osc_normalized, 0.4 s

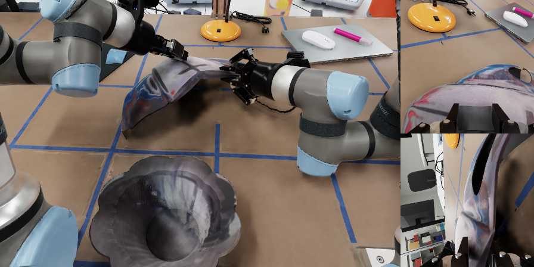R 507 -15 87, 67 65 -34, -33 -15 -93, 22. L 558 108 104, 52 -58 -63, -55 -79 27, 39. Camera -68 11 481, 68 5 -73, 6 -100 -1

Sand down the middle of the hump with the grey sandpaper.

[0.000, 0.000, 0.000, 0.000, 0.000, 0.000, 0.99, -0.067, -0.052, 0.022, 0.033, -0.050, -0.011, 1.00]
